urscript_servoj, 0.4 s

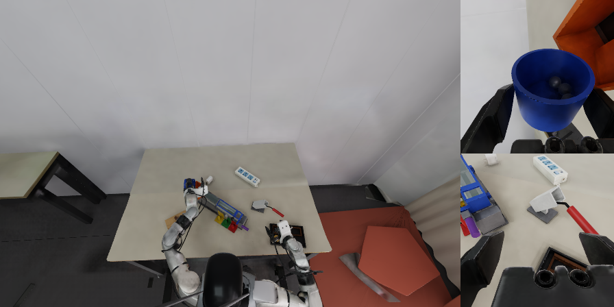R joints 9 -63 -22 -25 61 41 18, 290 -222 132, 79 38 -47, 43 -90 -1, 81. L joints -83 52 -64 19 21 50 -45, 469 228 212, 81 31 -49, -51 -3 -86, 66. Camera -47 -39 1093, 65 4 -76, 3 -100 -3
servoj([0.1621, -1.0948, -0.3900, -0.4379, 1.0572, 0.7079, 0.3113]) # right
rq_move(4) # right
servoj([-1.4410, 0.9077, -1.1113, 0.3318, 0.3684, 0.8780, -0.7932]) # left
rq_move(49) # left

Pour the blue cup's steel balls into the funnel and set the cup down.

servoj([-1.4968, 0.8604, -1.2643, 0.3352, 0.4966, 0.9264, -0.8531]) # left
rq_move(177) # left
